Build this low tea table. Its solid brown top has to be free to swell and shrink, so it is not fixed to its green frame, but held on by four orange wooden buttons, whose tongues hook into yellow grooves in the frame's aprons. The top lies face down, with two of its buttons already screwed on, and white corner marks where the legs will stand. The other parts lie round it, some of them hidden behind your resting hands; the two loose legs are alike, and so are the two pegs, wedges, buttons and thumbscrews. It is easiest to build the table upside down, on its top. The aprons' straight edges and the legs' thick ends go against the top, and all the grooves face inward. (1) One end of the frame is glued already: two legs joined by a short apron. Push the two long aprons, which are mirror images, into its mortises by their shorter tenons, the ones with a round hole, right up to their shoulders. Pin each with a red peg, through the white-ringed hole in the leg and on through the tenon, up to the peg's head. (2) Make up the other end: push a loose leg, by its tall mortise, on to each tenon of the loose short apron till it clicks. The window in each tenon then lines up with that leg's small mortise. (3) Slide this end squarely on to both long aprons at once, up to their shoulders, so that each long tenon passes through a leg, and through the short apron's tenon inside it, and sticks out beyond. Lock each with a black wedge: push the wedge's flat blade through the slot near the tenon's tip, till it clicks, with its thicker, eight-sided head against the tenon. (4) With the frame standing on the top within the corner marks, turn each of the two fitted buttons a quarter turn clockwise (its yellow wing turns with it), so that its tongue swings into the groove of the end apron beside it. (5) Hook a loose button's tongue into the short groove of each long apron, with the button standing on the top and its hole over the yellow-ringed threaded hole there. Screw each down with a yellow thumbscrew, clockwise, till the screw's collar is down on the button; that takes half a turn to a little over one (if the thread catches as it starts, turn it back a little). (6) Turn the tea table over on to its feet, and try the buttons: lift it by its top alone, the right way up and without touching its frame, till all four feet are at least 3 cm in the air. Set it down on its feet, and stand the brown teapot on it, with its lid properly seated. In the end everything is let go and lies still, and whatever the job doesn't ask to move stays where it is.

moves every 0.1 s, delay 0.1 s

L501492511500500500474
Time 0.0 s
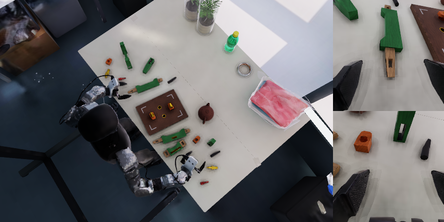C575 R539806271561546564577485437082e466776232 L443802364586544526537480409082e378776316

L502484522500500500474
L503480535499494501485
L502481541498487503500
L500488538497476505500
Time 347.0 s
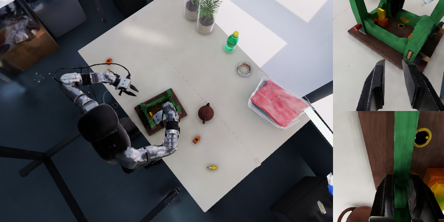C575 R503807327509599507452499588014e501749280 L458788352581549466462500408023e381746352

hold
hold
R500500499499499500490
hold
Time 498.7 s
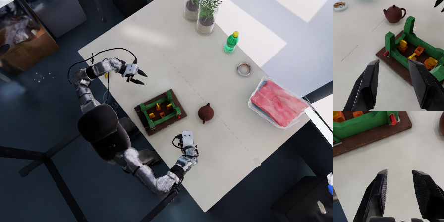C575 R520789294491577564599501513033e494732237 L471764362585546476471503404038e392753359

L506489497495488497500e493480498
L504492499495489498500e494484498
L503495499496493498500e496490498
L503494500498497498500e499495500
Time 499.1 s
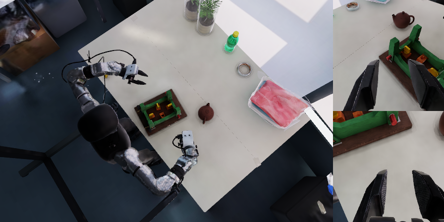C575 R520789294491577564599501513033e494732237 L473762361589544486484500401038e390746358

L501496500
hold
hold
L500498501
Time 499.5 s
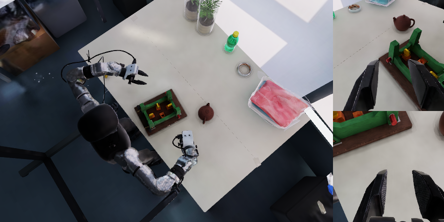C575 R520789294491577564599501513033e494732237 L473761361589543486486499401038e389746358

hold
hold
hold
hold
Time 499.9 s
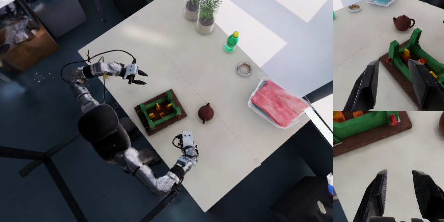C575 R520789294491577564599501513033e494732237 L473761361589543486486499401038e389746357

hold
hold
hold
hold
hold
hold
hold
hold
Le500500500
Le500500500
Le500500500
Le500500500
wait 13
Le500500500
Le500500500
Le500500500
Le500500500
hold
hold
hold
hold
L494504504498493497500
L487508509495486494500
L473512513494479492500
L463511517496475490500
L453517518498471492500
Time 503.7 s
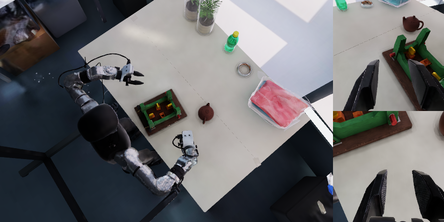C575 R520789294491577564599501513033e494732237 L466767364592538500505489401038e382753351

L449520518500470495500
L447523514501471498500
L446525512501472500500
L446527509502473502500
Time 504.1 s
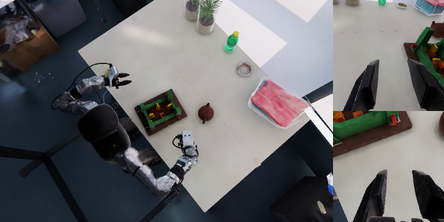C575 R520789294491577564599501513033e494732237 L447776371588534534542482411038e372764329

L447529506502474503500
L448531504502474505500
L448533502501474506500
L447535502501474507500e511497460
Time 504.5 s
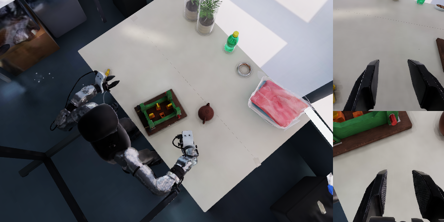C575 R520789294491577564599501513033e494732237 L427786374569535563571484431038e372767307

L448537501501474508500e513499467
L455535504502474509500
L461533506502474510500
L479527513501482509500
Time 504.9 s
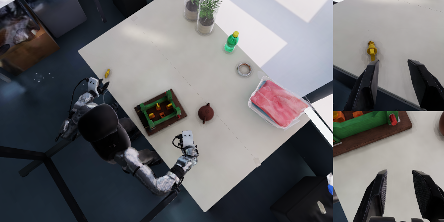C575 R520789294491577564599501513033e494732237 L409798377540538583591492459038e377769297

L492522518500488507500
L498514511499495504500
L498510500498498503500
L498505495
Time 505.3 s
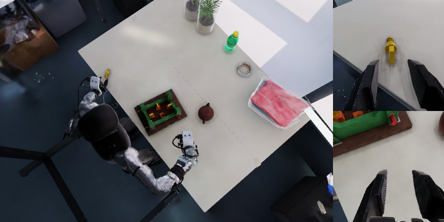C575 R520789294491577564599501513033e494732237 L406804383526539589596498473038e381775300

L500503495
L501502495
L501502495
L502501496
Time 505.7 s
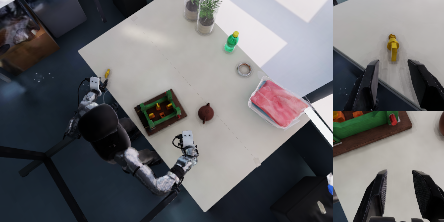C575 R520789294491577564599501513033e494732237 L405805383525540588596499473038e381775300

L502500497
hold
hold
hold
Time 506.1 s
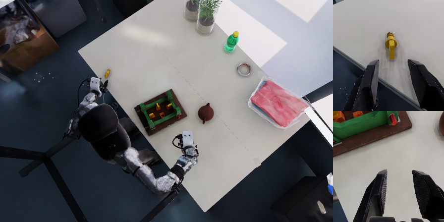C575 R520789294491577564599501513033e494732237 L406805382525540588596499472038e381774300

hold
L501502506501499499500
L502504511
L501505510
L499504509
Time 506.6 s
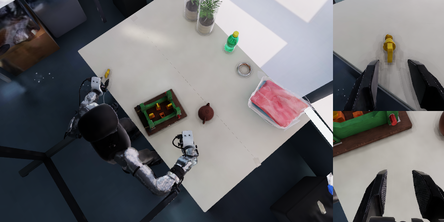C575 R520789294491577564599501513033e494732237 L407806384526539588596498473038e382776301

L499504509
L500504510
L499505509
L499504508
